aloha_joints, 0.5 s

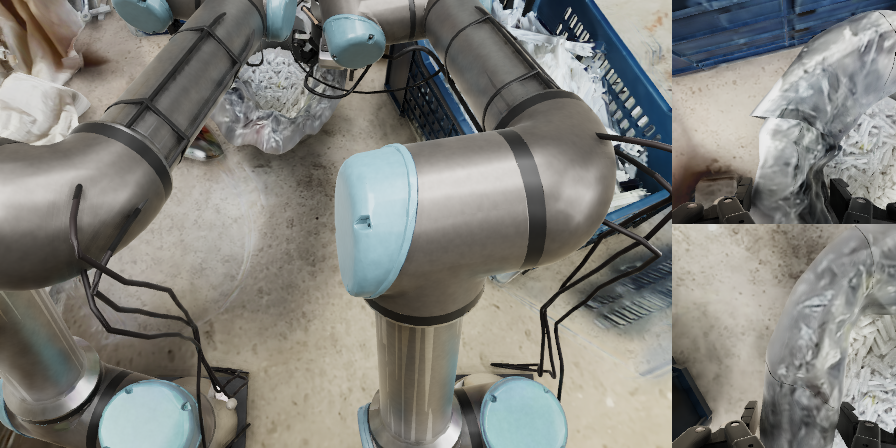R joints 99 -63 92 -119 -87 14, 609 4 100, 1 5 -100, 9 99 5, 68. L joints 74 -69 92 -112 -87 -189, 630 213 148, 0 6 -100, -11 -99 -6, 67. Camera 14 -4 978, 32 0 -95, -1 -100 -1
[1.291, -1.200, 1.599, -1.960, -1.514, -3.306, 0.76, 1.727, -1.101, 1.600, -2.080, -1.524, 0.249, 0.78]

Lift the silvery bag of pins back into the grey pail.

[1.292, -1.237, 1.520, -1.841, -1.514, -3.305, 1.00, 1.726, -1.150, 1.534, -1.963, -1.524, 0.248, 1.00]
